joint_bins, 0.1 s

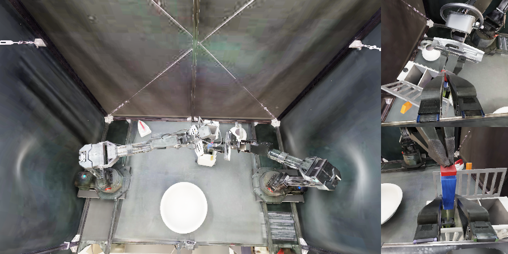R joints -42 -16 54 119 39 -136, 174 -102 214, 14 95 -27, 99 -14 -1, 22. L joints 17 10 -2 5 27 -4, 172 -93 287, 24 -79 -56, -96 -29 -1, 0. Camera -166 17 1135, 44 0 -90, 2 -100 1

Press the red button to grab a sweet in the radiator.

128 130 129 131 129 124 0 128 128 129 128 126 128 0
